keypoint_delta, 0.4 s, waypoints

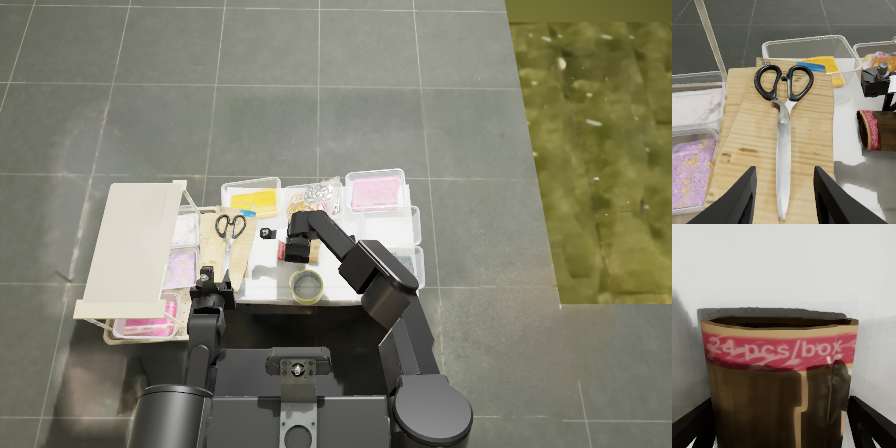R -96 1298 461, -13 99 1, 6 0 100, 78. L -278 1160 341, 0 49 87, 100 0 0, 35. Camera 1311, 1 92 38, 100 -1 0

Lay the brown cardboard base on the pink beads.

R494499498500500507498501489 L500500500505500500496500500
